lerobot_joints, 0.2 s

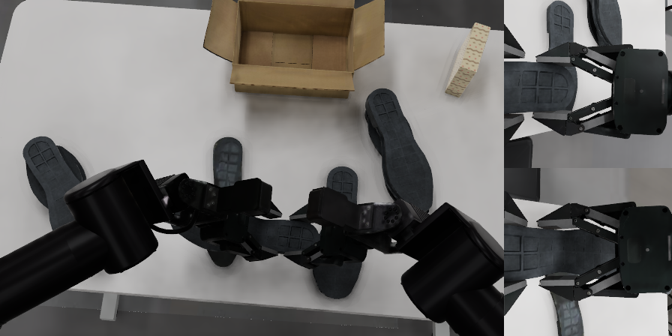R joints -32 -38 50 -106 -12 35 53, 406 -26 120, 0 70 -72, 100 -1 0, 54. L joints -36 41 -56 -108 18 38 -46, 406 17 121, 3 -71 -71, -100 -4 -1, 57. Camera 142 6 1094, 36 5 -93, 15 -99 0
{"right_j1.pos": -32.4, "right_j2.pos": -38.3, "right_j3.pos": 49.9, "right_j4.pos": -105.9, "right_j5.pos": -11.5, "right_j6.pos": 35.5, "right_j7.pos": 53.2, "right_grip.pos": 50, "left_j1.pos": -36.5, "left_j2.pos": 41.5, "left_j3.pos": -55.5, "left_j4.pos": -108.2, "left_j5.pos": 17.8, "left_j6.pos": 37.7, "left_j7.pos": -45.5, "left_grip.pos": 53}

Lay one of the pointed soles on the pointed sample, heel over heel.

{"right_j1.pos": -32.4, "right_j2.pos": -38.3, "right_j3.pos": 49.9, "right_j4.pos": -105.9, "right_j5.pos": -11.5, "right_j6.pos": 35.5, "right_j7.pos": 53.2, "right_grip.pos": 25, "left_j1.pos": -36.5, "left_j2.pos": 41.5, "left_j3.pos": -55.5, "left_j4.pos": -108.2, "left_j5.pos": 17.9, "left_j6.pos": 37.7, "left_j7.pos": -45.5, "left_grip.pos": 25}
